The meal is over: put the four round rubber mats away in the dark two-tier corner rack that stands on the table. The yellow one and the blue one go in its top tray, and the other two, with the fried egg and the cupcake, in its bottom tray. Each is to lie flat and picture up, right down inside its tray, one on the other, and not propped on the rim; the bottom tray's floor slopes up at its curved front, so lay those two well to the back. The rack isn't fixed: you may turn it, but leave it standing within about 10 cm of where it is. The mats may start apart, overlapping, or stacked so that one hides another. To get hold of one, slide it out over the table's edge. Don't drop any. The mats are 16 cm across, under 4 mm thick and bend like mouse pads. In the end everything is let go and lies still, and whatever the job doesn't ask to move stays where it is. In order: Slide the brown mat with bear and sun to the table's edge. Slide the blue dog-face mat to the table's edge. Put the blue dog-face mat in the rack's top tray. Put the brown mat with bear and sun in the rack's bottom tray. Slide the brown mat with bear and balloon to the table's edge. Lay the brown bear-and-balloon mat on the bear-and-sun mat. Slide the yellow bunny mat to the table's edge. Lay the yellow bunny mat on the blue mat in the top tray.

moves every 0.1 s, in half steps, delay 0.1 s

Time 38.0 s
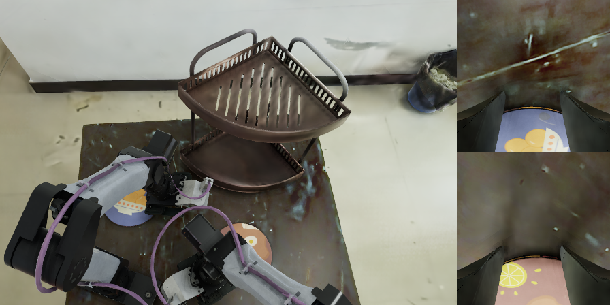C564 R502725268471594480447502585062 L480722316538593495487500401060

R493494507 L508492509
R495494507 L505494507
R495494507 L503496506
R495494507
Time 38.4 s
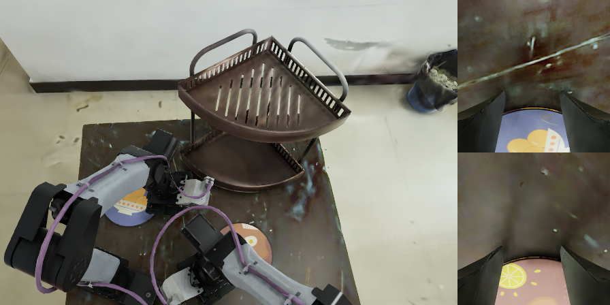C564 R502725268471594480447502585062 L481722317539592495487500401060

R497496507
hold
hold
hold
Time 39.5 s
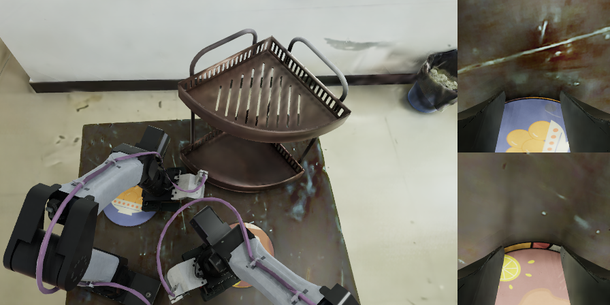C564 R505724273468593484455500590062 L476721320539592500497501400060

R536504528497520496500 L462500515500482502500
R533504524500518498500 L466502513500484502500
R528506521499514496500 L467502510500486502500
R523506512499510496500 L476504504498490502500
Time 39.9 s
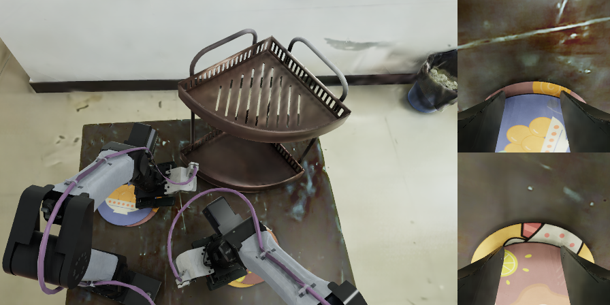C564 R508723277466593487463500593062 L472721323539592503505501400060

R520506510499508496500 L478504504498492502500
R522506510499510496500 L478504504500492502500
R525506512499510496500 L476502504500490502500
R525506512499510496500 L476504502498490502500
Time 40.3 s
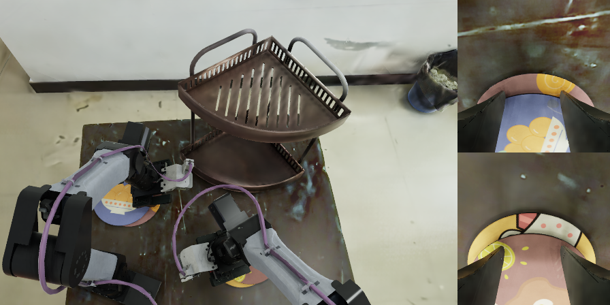C564 R510723279466593488467500594062 L470721324540592505509501400060

R523506512499510496500 L476504502498490502500
R518506507499508496500 L482504501498494502500
R515506503499504496500 L486504501
R513506502 L488504500
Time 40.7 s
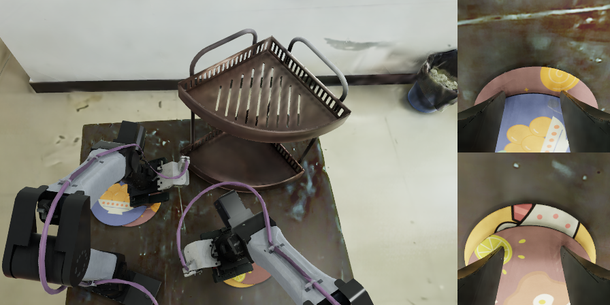C564 R512723280465593489470500595062 L468721325540592506513501401060

R513506502 L488504500
R511506502 L488504500
R511506502 L492504500
R510506500 L494504499
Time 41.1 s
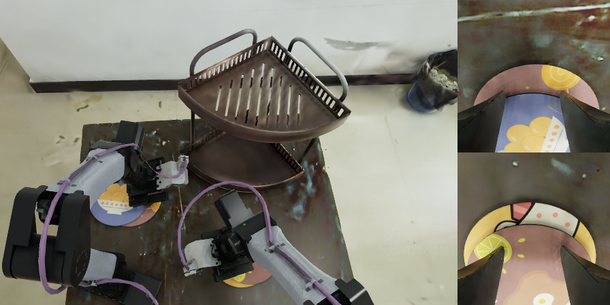C564 R512723281466593490470500596062 L467721325540592507514501401060

R508506499 L494504499
R506506499 L496504499
R506506497 L496504499
R506506497 L498504498
R506506497 L498504498
R506506497 L498504498
R504506497 L498504498
R504506497 L498504498
R504504497 L498502498
R503504495 L498502498
R502504498
R502504498
R502504498
R502504498
R502504498
R502504498
R502504498
R502504498
R492492489498496500500 L504502497
R482478481498490498500 L507502497500502500500
R470480471500484500500 L509502494500504500500
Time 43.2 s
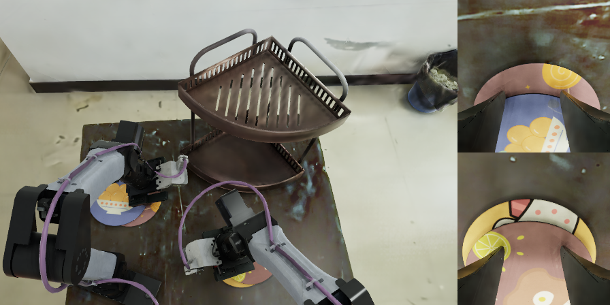C564 R513723281467594490471500596062 L467721325539592506514501401060

R458480469500480502500 L509502492
R449480467500480508500 L509502492
R447480467498480513500 L511502492498504500500
R452486474496486513500 L511504492
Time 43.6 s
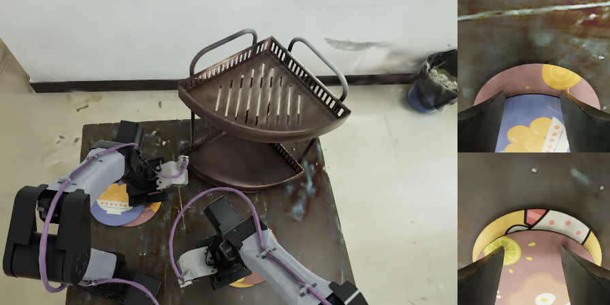C564 R511723277473596488462501592062 L467721325539592506513501401060

R460492481498490513500 L509504494
R464496484498492513500 L509504494
R468498482496492511500 L509504494
R472502483496494511500 L509504494
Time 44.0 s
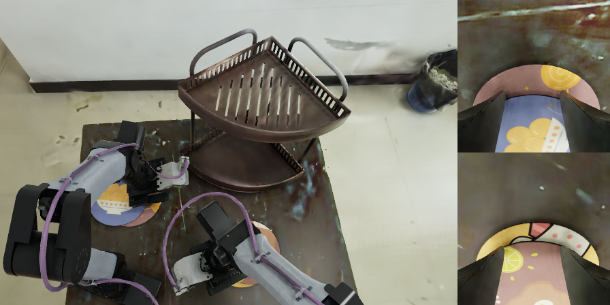C564 R509723275473595487458501591062 L467721325538592506512501401060

R475508484494496511500 L509506492
R475512484494496511500 L509508492
R475512484494496511500 L507508493
R476510482494496511500 L507508493
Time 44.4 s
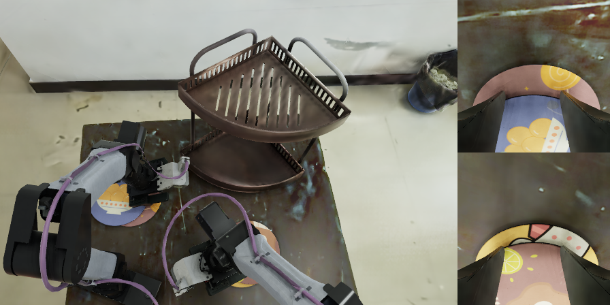C564 R509724275473596487458501591062 L467721325538592505512501401060

R476510482494496511500 L507508493
R476510482494496509500 L507508493
R476510482494496509500 L507506493
R476510482494496511500 L507506493
R476510482494494511500 L507506493
R476510482494494509500 L507506493
R481496487494498509500 L505500493
R484480493494500511500 L503492493
R479482488494498511500 L491492498500494498500
R471482485496494511500 L481492506502488498500
R466482480496492511500 L459492508502478498500
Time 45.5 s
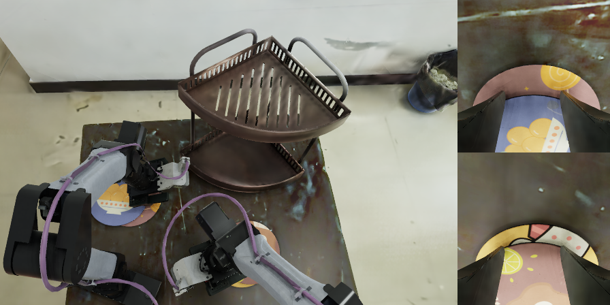C564 R509724275473596487458500591062 L467721325538592505512501401060

R463482478496490511500 L441492511500468500500
R463486478494490513500 L423494511500460502500
R466488480492492514500 L416494508500458502500
R466490480493494516500 L417496503500458502500
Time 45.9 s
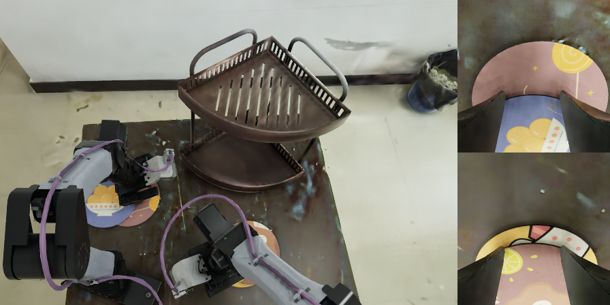C564 R508724275475596488456500590062 L457721328538592512528500404060

R466492480493494516500 L425500500500460500500
R468494480493494516500 L440502497502468500500
R469498477490494514500 L454504492500474500500
R469502477490494514500 L478478494495474493500
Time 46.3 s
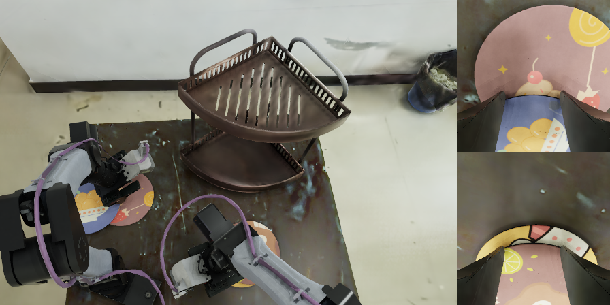C564 R508724275475596488456500590062 L443721329533592519548501412060

R469504477490494514500 L498452498491472485500
R469508477490494514500 L494448501490464479500
R469510477490494514500 L483452515496458476500
R469510475490494514500 L479466506494456471500
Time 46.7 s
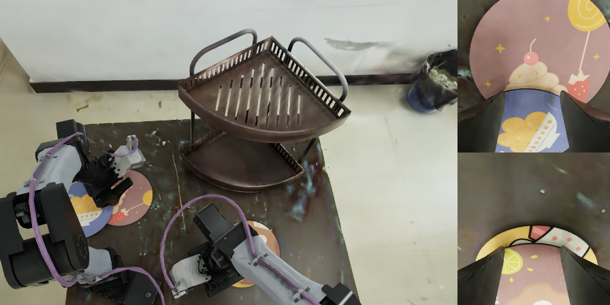C564 R508724275475596488456500590062 L440718327535592516558492419060

R469510475490494514500 L478476502492456467500
R469510475490494514500 L478478502493458465500
R469510475490494514500 L476478504496458466500
R469510475490494514500 L475478507496458466500
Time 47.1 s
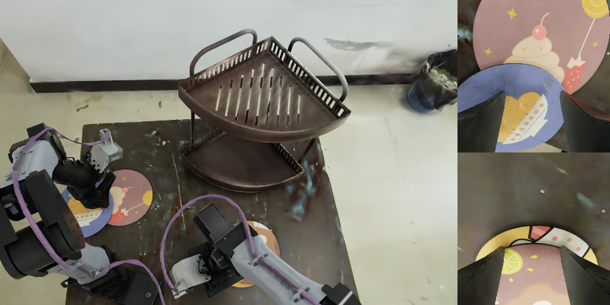C564 R508724275475596488456500590062 L433716324543589515573476436060

R469510475490494514500 L475478507496456468500
R469510475490494514500 L473478507496456468500
R469510475490494514500 L471478506496456468500
R469510475490494514500 L469478506494456471500
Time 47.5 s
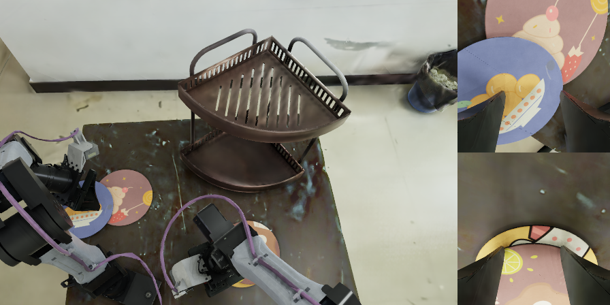C564 R508724275475596488456500590062 L426716321552584518580460456060

R469510475490492514500 L467480506494456471500
R469510475490494514500 L467480506495456472500
R469510475490494514500 L465480507495454472500
R469510475490494514500 L463480507495454472500
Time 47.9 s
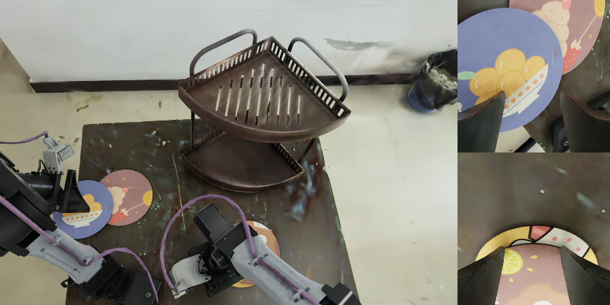C564 R508724275475596488456500590062 L418715318559577523580445477060

R471510475490492514500 L461480507493454473500
R469510475490492514500 L460482505493454473500
R469510475490494514500 L460482503491454473500
R469508475490494514500 L460482503491452473500
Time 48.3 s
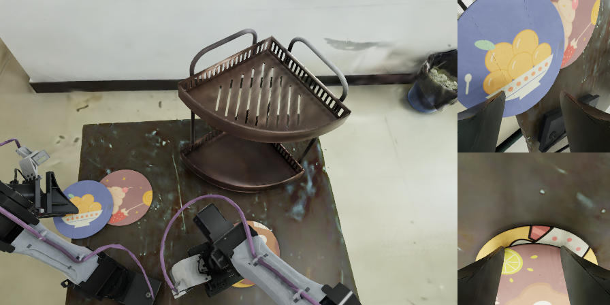C564 R508724275475596488456500590062 L410715315565570530573432501060

R469510475490494514500 L458482504491452473500
R469510475490494514500 L458482504491452473500
R469510475490492514500 L456482504489452474500
R469510475490492514500 L458494506489456476500
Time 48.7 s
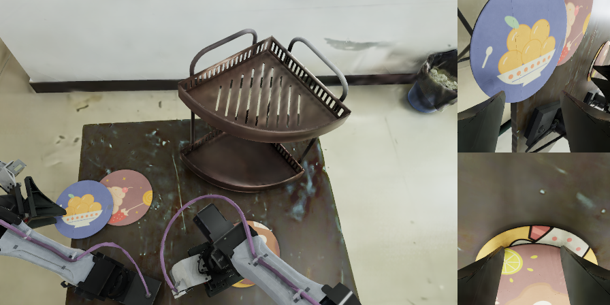C564 R508724275475596488456500590062 L403715311567564538561424522060

R469510475490494514500 L460506505490458478500
R471510475490494514500 L473522509495468485500
R471510475490494514500 L484526513500478490500
R471510475490492514500 L489524518503484495500
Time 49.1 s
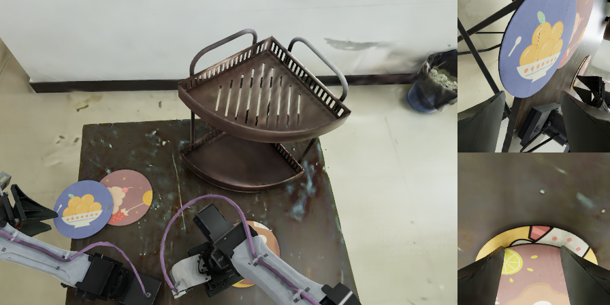C564 R508724275475596488456500590062 L398720309566561543551421534060

R469508475490494514500 L493518518503488495500
R469508475490494514500 L495514515503488495500
R469510475490494514500 L497512515503488495500
R469510475490492514500 L497510515504488497500
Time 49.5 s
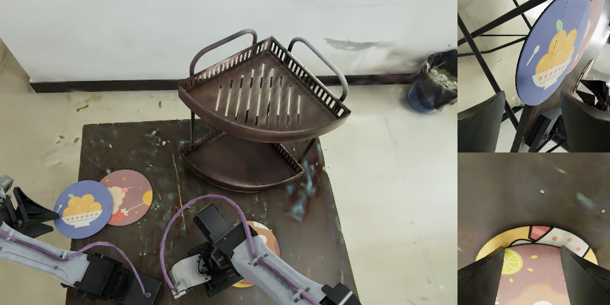C564 R508724275475596488456500590062 L397725310566561544550421535060

R471510475490492514500 L499510514503488495500
R471510475490494514500 L501510514503488493500
R469508475490494514500 L502508512503488493500
R471510475490494514500 L502502512505490493500
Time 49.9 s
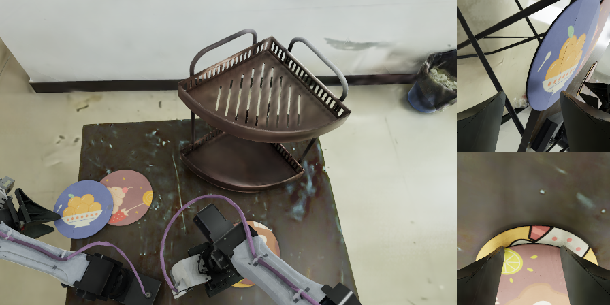C564 R508724275475596488456500590062 L396728310565562544551421536060

R471510475490494514500 L502496512505490495500
R469508475490492514500 L502494512505490495500
R471510475490492514500 L502492512505490495500
R469510475490494514500 L502492512505490495500
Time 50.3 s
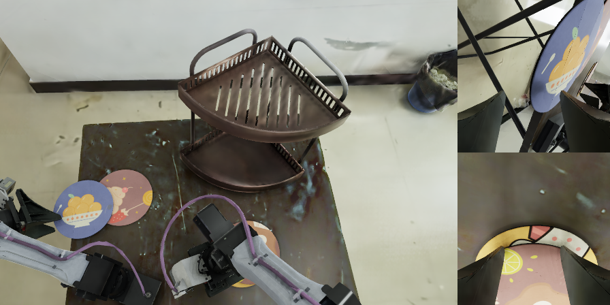C564 R508724275475596488456500590062 L397728310565562544550421536060

R471510475490494514500 L502492512505490495500
R471510475490494514500 L502494510503490495500
R471510475490494514500 L501496508501494496500
R471510475490494514500 L501496504
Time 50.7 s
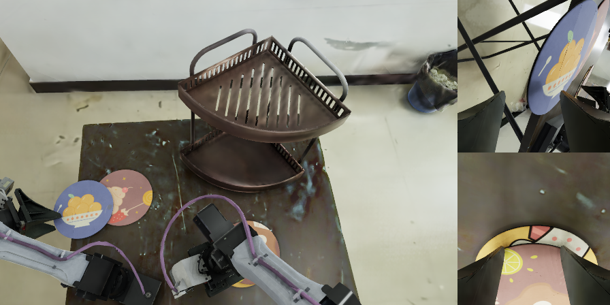C564 R508724275475596488456500590062 L396728311565560547548420536060

R471510475490494514500
R471508475490492514500
R471508475490492514500
R469508475490494514500
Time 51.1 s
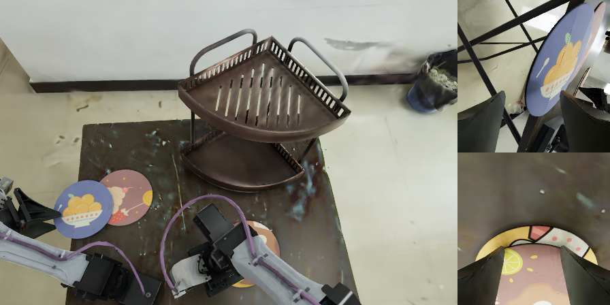C564 R508724275475596488457500590062 L396728312565559548547419536060

R477488484490498514500 L520500510
R484466491490502514500 L538500519
R477450486490498514500 L534498518500500502494
R466436484495494515500 L517488517501500504494
R457446500503494518500 L499484514503500507491
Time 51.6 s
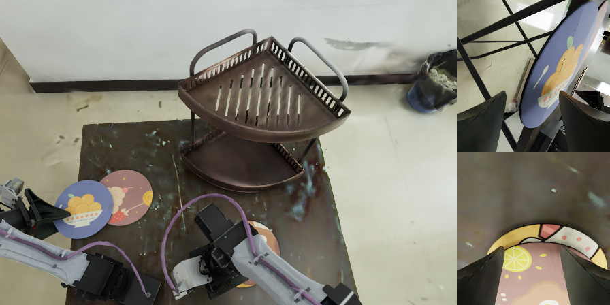C564 R510723272477596483457506590062 L402730312567557547544418538057

R457456508506496521500 L496484513504500509494
R462476505506496519500 L498484511504502509481
R464488505505496517500 L498478509504502509484
R468498502503496516500 L496474509503502507475
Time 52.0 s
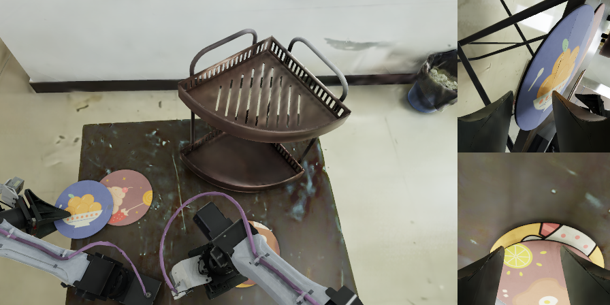C564 R508721273475595484456504590062 L402729313566558548543418538034

R475508495501496514500 L495470507503502507483
R480514490498496511500 L497464507503502507474
R481514487496496511500 L493464507502504510481
R479512488496496511500 L491470504502506512492
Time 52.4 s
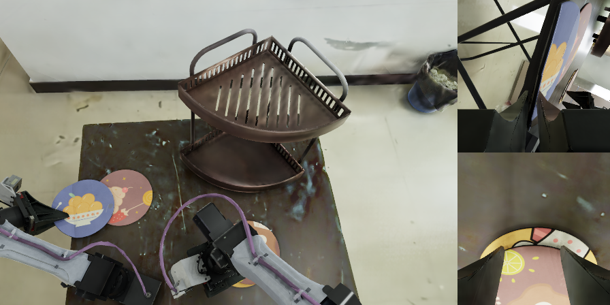C564 R508723274474595485456502590062 L403724314567556550540417539006

R479512488496496511500 L488478500503506514500
R481512487496496509500 L494452501507500507500
R483510487496496509500 L501424504511492502500
R485506485495496507500 L501414508516488501498
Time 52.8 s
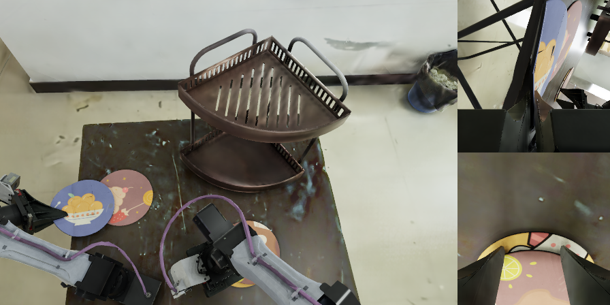C564 R507724274472595486456500590062 L404720314567554550538416539003

R485504485495496507500 L510414510518480507498
R487504484495496507500 L525418512516476509498
R485504485495496507500 L537414513512472510498
R485504485495496507500 L525434514508478509498
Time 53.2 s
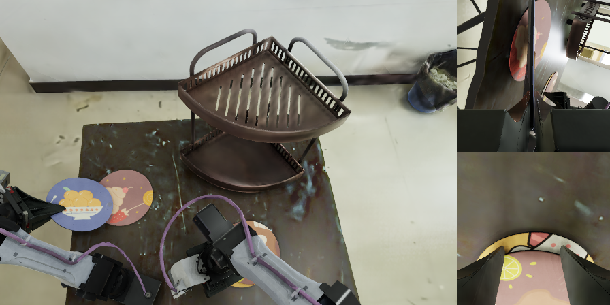C564 R507724274472595486456500590062 L407707314562551560535414538003

R487504484495496507500 L525436516505476507498
R487504484495496507500 L531434514505472505498
R487506484495496507500 L539424513505470505498
R485504485495496507500 L529436513505474505498
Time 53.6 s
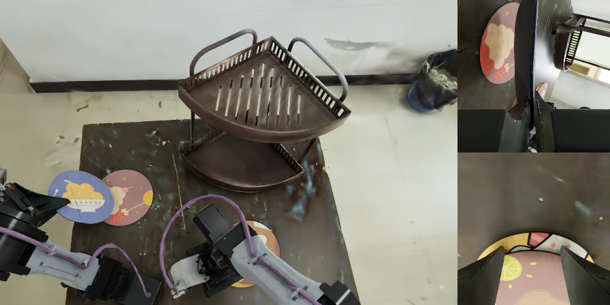C564 R507724274472595486456500590062 L413695315550552569533415540003

R487504484495496507500 L525444512505476503498
R485504485495496507500 L524454510504480501498
R485504485495496507500 L522456510504482501498
R485504485495496507500 L518460509504484501498
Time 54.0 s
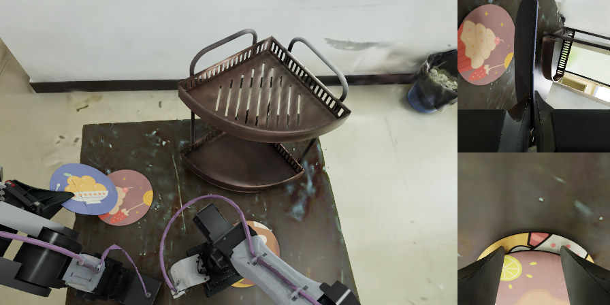C564 R507724274472595486456500590062 L417688315542552574531415543003

R487504484495496507500 L516466507504486501498
R487504484495496507500 L514472508504488501498
R485504485495496507500 L513476506504490501498
R485504485495496507500 L513478506504492501498
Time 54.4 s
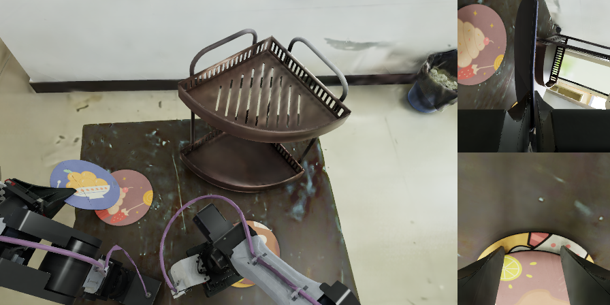C564 R507724274472595486456500590062 L418684315538552577528415544003

R487504484495496507500 L511478506505492503498
R485504485495496507500 L511478506505494503498
R485504485495496507500 L509482504505494503498
R485504485495496507500 L507488505
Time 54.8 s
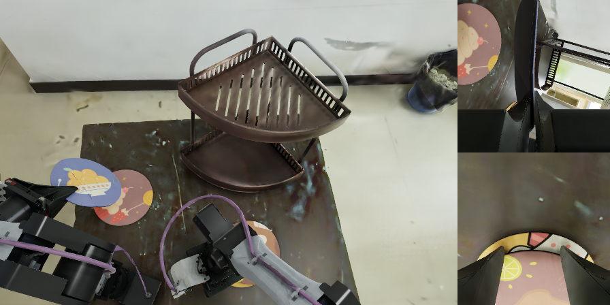C564 R507724274472595486456500590062 L420681315535552578526415545003

R487504484495496507500 L505490503
R485504485495496507500 L503492504
R485504485495496507500 L505492503503500506498
R487504484495496507500 L503494504505500505498
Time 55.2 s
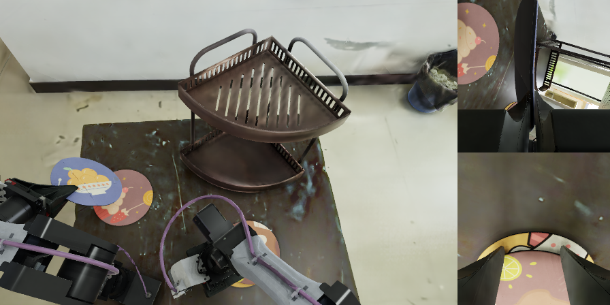C564 R507724274472595486456500590062 L420681316534552579525414546003

R487504484495496507500 L502494502
R485504485495496507500 L502498502
R487506484495496507500
R485504485495496507500
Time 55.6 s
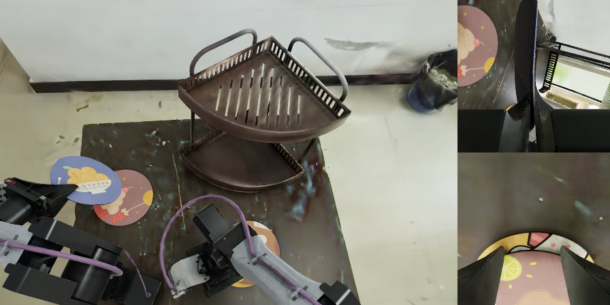C564 R507724274472595486456500590062 L420680316533551580525414544003

R487504484495496507500
R487504484495496507500
R485504485495496507500
R487500486495498507500 L516476501
R487494486495498507500 L533450502
R487490486495498507500 L543430504500498500498
R488490488495498507500 L525440505
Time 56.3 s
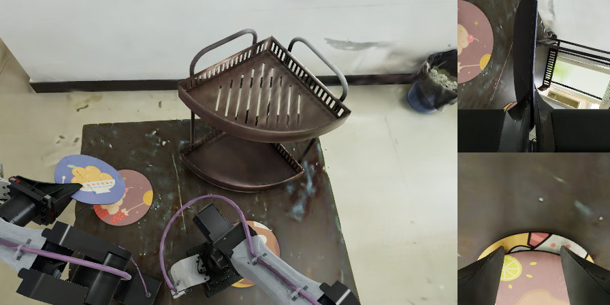C564 R507724274472595486456500590062 L424677316533551580527414543003

R491490496496502509500 L522436508500494498498
R496490503496504509500 L528428509499494494498
R499490506496506509500 L538416509499494496498
R501490506497506507500 L526432507499494496498
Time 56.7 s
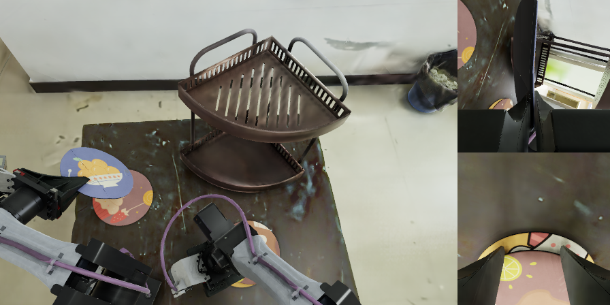C564 R507724274471594485457501590062 L430667316532551580528414543003

R511490516499510504500 L527432505497492494498
R523492524500516502500 L532428506497492493498
R531492533502520502500 L542416506497492494498
R523492524502514502500 L529436503497492494498
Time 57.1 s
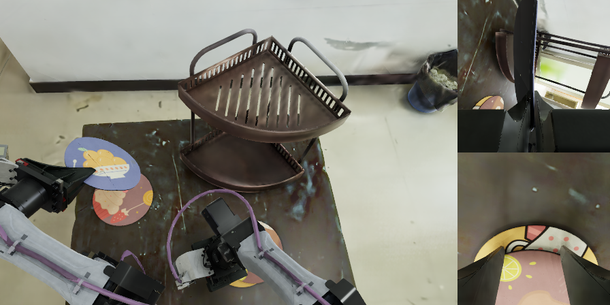C564 R509724277468594486463501593062 L436657317532550581528414542003

R523492524502514502500 L527438503494490491498
R530492527502518502500 L529434505493490493498
R536492530502522502500 L538422505493490495498
R524492522502516502500 L525440503493488495498
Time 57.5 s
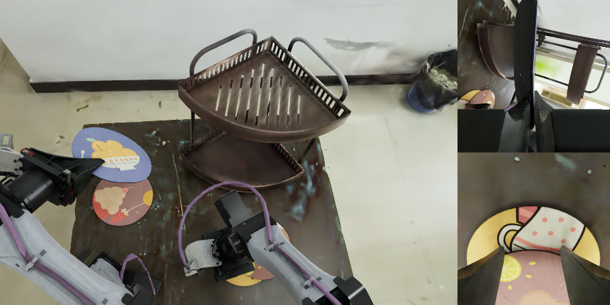C564 R514724281467594489472501596062 L443647318533549581527413541003

R524492518500514502500 L523442504493484493498
R528492521500516502500 L526438507493484493498
R535492526502522502500 L532424506493484493498
R524492520502516502500 L519442505493482493498
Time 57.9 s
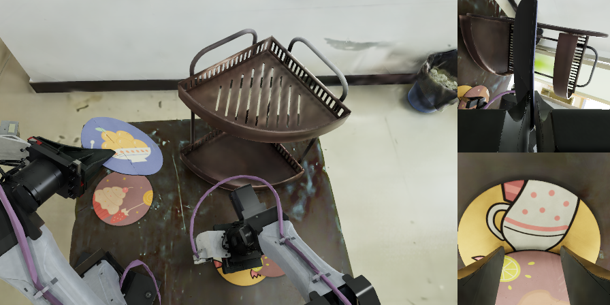C564 R520724284467594493481501598062 L451637318534548581528413540003

R526494518502516502500 L514442508491478494498
R530496519502518502500 L518438511491478496498
R537500522500520502500 L523422512495478497498
R525500512500514502500 L503446518493474497498
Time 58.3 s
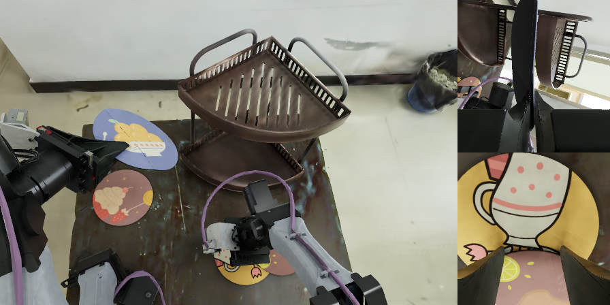C564 R525724287466594496490501600062 L459627316537548580527412540003

R522502510500514502500 L497448525493470497498
R529504511502514500500 L503442528493470497498
R535508514502516500500 L513426528498472498498
R528508509502512498500 L495448527498468498498
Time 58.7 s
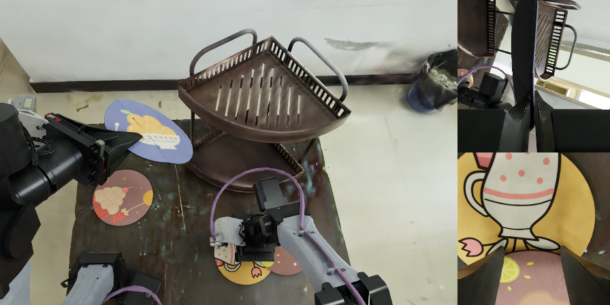C564 R527724289463593497497501600062 L467618315539549578526413541003

R534506510501514494500 L498456535502462498498
R543508510500516492500 L515456534504466497498
R547508510500516492500 L518450533506466497498
R549508511500518490500 L520462543509460496498
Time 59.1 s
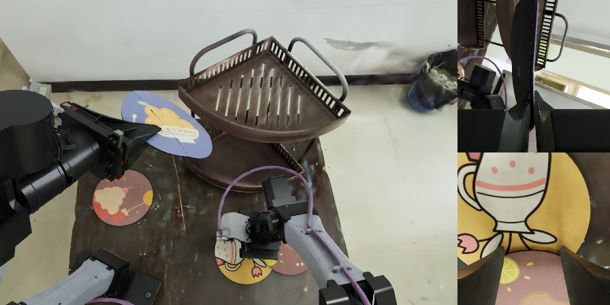C564 R530724290461592500503502600062 L475611315541549577526413542003

R553508510500518490500 L529470545513460495498
R551508509500518490500 L525472546517462493498
R552508508500518488500 L529484547519464490498
R552508506500518488500 L537500544521466492498
